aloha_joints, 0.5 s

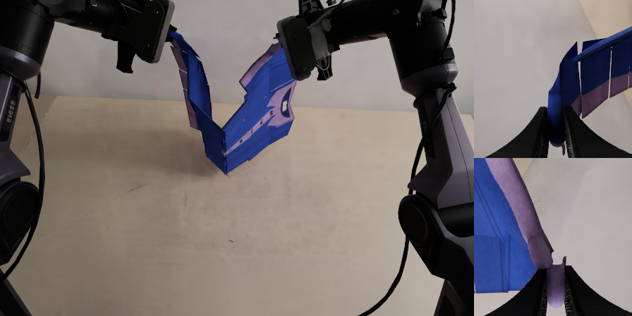R joints 8 121 -144 26 67 -118, 511 -68 394, 60 56 -57, 42 39 82, 11. L joints -10 111 -133 -23 68 117, 498 148 405, 65 -46 -60, -50 35 -80, 12. Camera 9 -12 708, 58 4 -81, 7 -100 0
[-0.175, 1.938, -2.326, -0.402, 1.194, 2.038, 0.12, 0.134, 2.113, -2.506, 0.462, 1.177, -2.052, 0.11]

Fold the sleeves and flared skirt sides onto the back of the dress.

[-0.152, 1.984, -2.420, -0.449, 1.208, 2.034, 0.00, 0.118, 2.162, -2.616, 0.512, 1.190, -2.039, 0.00]
